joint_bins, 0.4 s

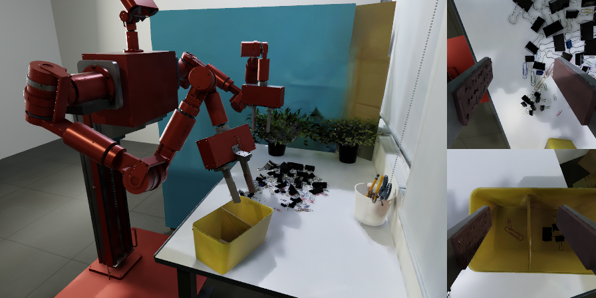R joints 157 -92 -108 -87 4 132 35, 481 -255 168, 39 -14 -91, -35 -94 -1, 61. L joints -149 -94 134 -97 -53 134 -150, 415 220 210, 0 -1 -100, 98 -21 0, 54. Camera 667 -928 544, -32 88 -34, 94 34 0

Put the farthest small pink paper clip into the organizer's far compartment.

done
